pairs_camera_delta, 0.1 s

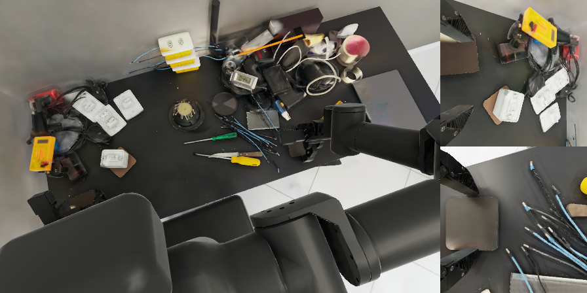R 314 -5 924, -1 25 97, -11 -96 24, 93. L -446 162 768, -19 -37 91, 95 -30 8, 105. Camera 887, 0 -25 -97

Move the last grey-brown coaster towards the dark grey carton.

R: position x=-1 y=-1 z=-3 grip=-15 | L: position x=+0 y=+0 z=+0 rotation rx=-0.1 ry=+0.0 rz=+0.0 grip=-1
